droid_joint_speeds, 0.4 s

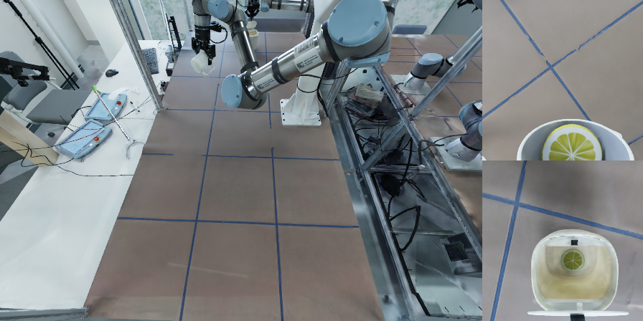R joints 96 -110 106 -87 126 -110, 346 -896 232, 4 -13 -99, 97 25 0, 2. L joints -52 -162 -86 -53 -116 79, 604 70 411, 9 12 -99, -81 59 0, 81. Camera 378 1118 1024, 2 -56 -83, -100 -3 0

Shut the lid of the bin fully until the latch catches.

[-0.12, -0.04, -0.03, 0.13, 0.08, 0.12, 0.98, 0.00, 0.00, 0.00, 0.00, 0.00, 0.00, 0.24]
